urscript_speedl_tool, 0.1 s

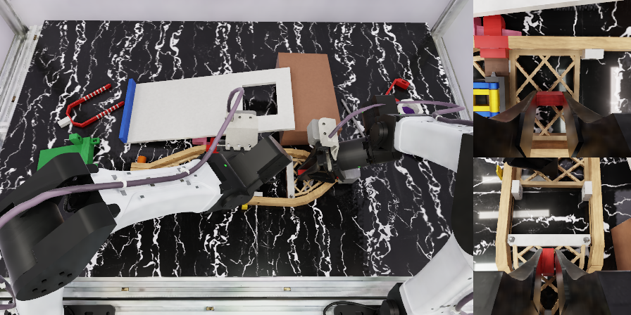R 153 687 309, -88 48 1, 1 0 100, 13. L 13 701 317, 3 72 69, 100 -1 -4, 28. Camera 724, 1 89 45, 100 -1 0

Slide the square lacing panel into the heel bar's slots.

speedl(in_tool([0.021, 0.000, 0.006, 0.05, 0.09, -0.05]), a=5) # right
rq_move(255) # right
speedl(in_tool([0.022, 0.054, -0.009, -0.17, 0.05, -0.11]), a=5) # left
rq_move(210) # left
